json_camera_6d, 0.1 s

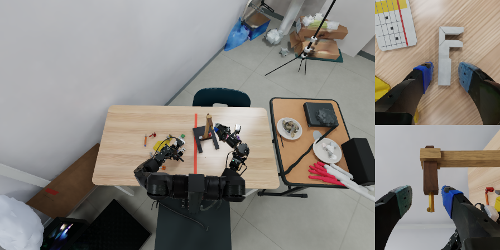R 158 6 1156, -67 -65 36, 1 47 88, 33. L -55 185 1386, 35 12 93, 71 62 -34, 29. Camera 1328, 0 -46 -89
{"right": {"position": [0.158, 0.006, 1.156], "rotation": [0.741, -0.594, 0.312, 0.008, 0.473, 0.881], "gripper": 0.033}, "left": {"position": [-0.055, 0.185, 1.386], "rotation": [0.613, -0.780, -0.129, 0.711, 0.615, -0.341], "gripper": 0.029}}

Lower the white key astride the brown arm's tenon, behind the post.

{"right": {"position": [0.158, 0.005, 1.156], "rotation": [0.742, -0.594, 0.311, 0.008, 0.472, 0.882], "gripper": 0.034}, "left": {"position": [-0.055, 0.182, 1.388], "rotation": [0.613, -0.778, -0.137, 0.710, 0.619, -0.336], "gripper": 0.000}}
